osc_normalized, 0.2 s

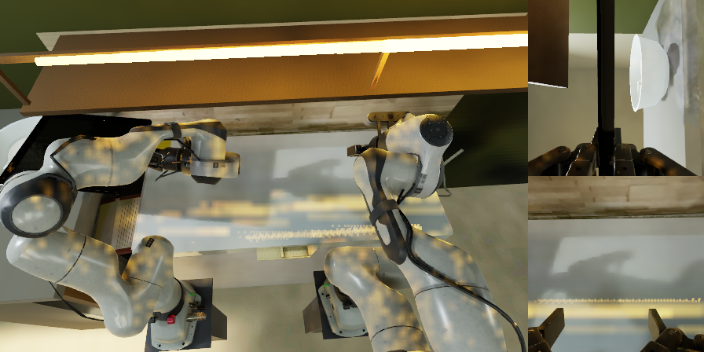R 350 -367 404, 48 1 -88, -1 -100 -2, 88. L 393 388 401, 19 98 -4, -1 -3 -100, 15. Camera -172 -8 1152, 52 -3 -85, -6 -100 0

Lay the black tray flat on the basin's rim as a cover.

[0.000, 0.000, 0.000, 0.000, 0.000, 0.000, -1.00, 0.046, 0.149, -0.025, 0.001, -0.009, -0.018, 1.00]
